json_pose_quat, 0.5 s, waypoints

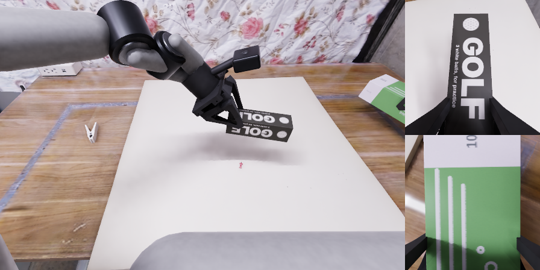R 493 -492 102, 42 20 -89, 44 -90 1, 68. L 377 -15 152, -14 -70 -70, -98 19 1, 34. Base. Camera 65 59 425, 69 0 -72, 0 -100 0
{"right": {"position": [0.493, -0.492, 0.102], "rotation": [0.049, -0.945, -0.223, -0.232], "gripper": 0.068}, "left": {"position": [0.377, -0.015, 0.152], "rotation": [0.299, 0.588, -0.712, 0.243], "gripper": 0.034}, "base": [0.000, 0.000, 0.000]}

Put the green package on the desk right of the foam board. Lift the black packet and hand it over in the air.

{"right": {"position": [0.478, -0.530, 0.044], "rotation": [0.055, -0.951, -0.217, -0.214], "gripper": 0.058}, "left": {"position": [0.376, -0.065, 0.160], "rotation": [0.311, 0.557, -0.734, 0.234], "gripper": 0.023}, "base": [0.000, 0.000, -0.004]}
